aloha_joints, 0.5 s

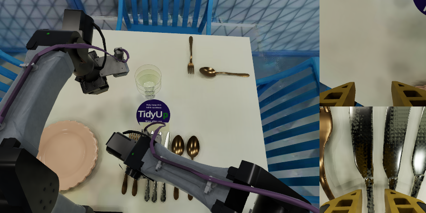R joints 61 110 68 -49 0 64, 158 57 20, 0 -2 -100, -5 -100 2, 20. L joints -2 105 91 -62 0 67, 399 213 160, 26 -2 -97, -90 -36 -23, 34. Camera 93 25 698, 38 1 -92, 2 -100 0
[-0.037, 1.826, 1.594, -1.081, 0.003, 1.162, 0.37, 1.067, 1.922, 1.183, -0.851, 0.005, 1.120, 0.21]

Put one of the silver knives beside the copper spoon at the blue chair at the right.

[-0.037, 1.826, 1.594, -1.081, 0.003, 1.163, 0.37, 1.075, 1.925, 1.153, -0.798, 0.002, 1.125, 0.20]
